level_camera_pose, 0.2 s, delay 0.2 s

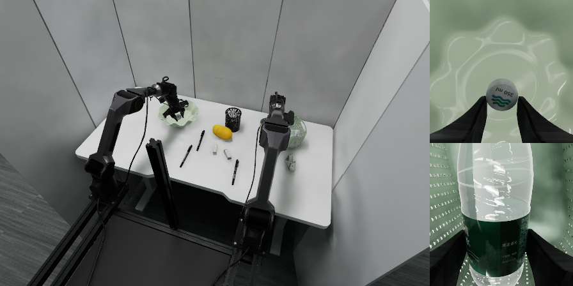R 284 886 899, 9 97 20, -14 21 -97, 60. L -194 919 1035, 12 98 18, 82 -20 54, 31. Camera 945, 0 74 68, 100 0 0
R571721475509597520486521403060 L451730509512598518582480554031

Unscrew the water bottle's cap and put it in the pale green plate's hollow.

R572726472510599513489514402045 L451730509512598518582480554027
